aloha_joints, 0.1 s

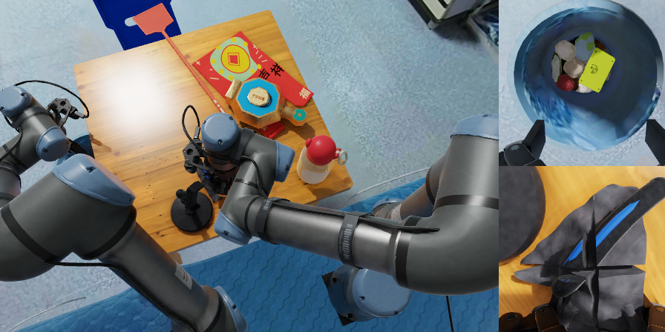R joints -43 -93 -124 -53 90 -15, 393 -27 96, 0 0 -100, 87 -49 0, 61. L joints -67 -131 -87 -52 90 70, 685 399 -5, 0 0 -100, -74 -67 0, 88. Camera 79 28 1046, 33 -12 -94, -35 -94 0
[-1.169, -2.285, -1.511, -0.916, 1.571, 1.221, 1.00, -0.754, -1.627, -2.170, -0.923, 1.575, -0.262, 0.69]

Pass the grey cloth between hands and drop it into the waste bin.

[-1.169, -2.285, -1.511, -0.916, 1.571, 1.221, 1.00, -0.755, -1.598, -2.145, -0.974, 1.575, -0.262, 0.26]
